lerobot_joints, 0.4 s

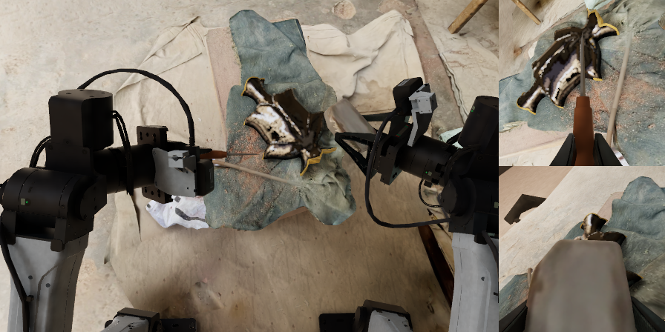R joints -12 68 84 -54 -58 -13, 292 -156 391, 60 73 -33, 66 -68 -32, 58. L joints -10 75 101 -74 41 79, 257 78 390, 38 -74 -56, -83 0 -56, 13. Camera 21 8 903, 39 0 -92, -3 -100 -1
{"right_j1.pos": -12.2, "right_j2.pos": 67.5, "right_j3.pos": 83.7, "right_j4.pos": -54.1, "right_j5.pos": -57.5, "right_j6.pos": -13.4, "right_grip.pos": 59, "left_j1.pos": -9.8, "left_j2.pos": 75.3, "left_j3.pos": 101.5, "left_j4.pos": -74.4, "left_j5.pos": 41.3, "left_j6.pos": 79.1, "left_grip.pos": 14}

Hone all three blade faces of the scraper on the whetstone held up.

{"right_j1.pos": -27.8, "right_j2.pos": 74.4, "right_j3.pos": 72.2, "right_j4.pos": -44.8, "right_j5.pos": -64.0, "right_j6.pos": -29.5, "right_grip.pos": 16, "left_j1.pos": -14.1, "left_j2.pos": 77.8, "left_j3.pos": 100.7, "left_j4.pos": -78.3, "left_j5.pos": 39.3, "left_j6.pos": 71.4, "left_grip.pos": 0}
